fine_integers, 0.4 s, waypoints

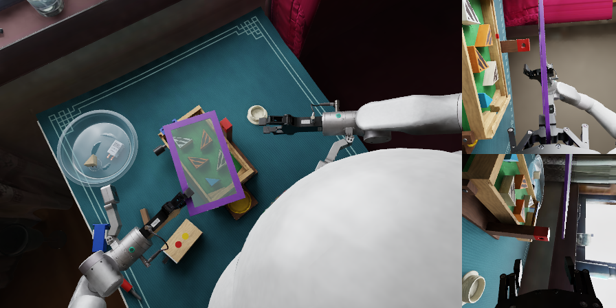R 316 -168 152, 55 79 -26, 12 24 96, 58. L 266 87 168, 22 -97 -1, -1 -1 100, 5. Camera 124 56 916, 22 -14 -97, -52 -86 0
31600,-16819,15170,6285,21422,16162,5810,26630,8740,16784,15728,1655,1902,493

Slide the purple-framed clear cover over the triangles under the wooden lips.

34674,-18120,12905,4834,25886,12469,5772,26606,13823,14709,15724,2829,3080,0
